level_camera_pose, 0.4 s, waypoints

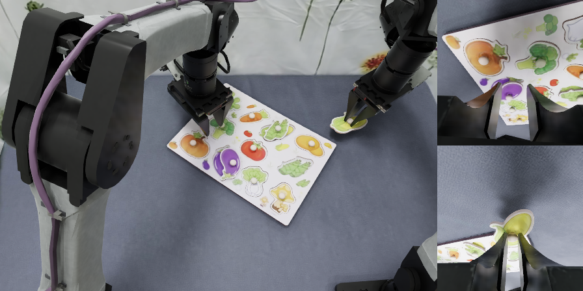R 308 528 381, 0 100 1, 56 0 -83, 13. L 3 527 356, -2 100 6, 77 -3 64, 32. Camera 584, 3 86 50, 100 -4 0
R577632345500600501556500417013 L501632339498600506577497564032

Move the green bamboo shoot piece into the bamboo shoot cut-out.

R577632345500600500555500417000 L532632344499600501543499590033
